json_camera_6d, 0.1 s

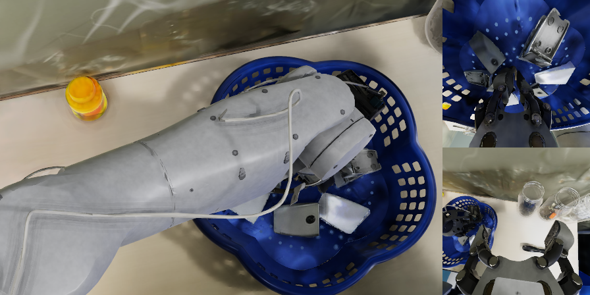R 347 -105 755, -30 -56 77, 92 -37 9, 121. L 112 33 934, 6 24 97, 67 71 -22, 1. Camera 918, 0 -29 -96
{"right": {"position": [0.347, -0.105, 0.755], "rotation": [-0.238, -0.739, -0.630, 0.924, -0.372, 0.087], "gripper": 0.121}, "left": {"position": [0.112, 0.033, 0.934], "rotation": [0.741, -0.662, 0.114, 0.669, 0.712, -0.215], "gripper": 0.001}}

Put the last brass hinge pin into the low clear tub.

{"right": {"position": [0.347, -0.105, 0.755], "rotation": [-0.238, -0.739, -0.630, 0.924, -0.372, 0.087], "gripper": 0.121}, "left": {"position": [0.108, 0.023, 0.898], "rotation": [0.739, -0.668, 0.092, 0.670, 0.712, -0.212], "gripper": 0.000}}
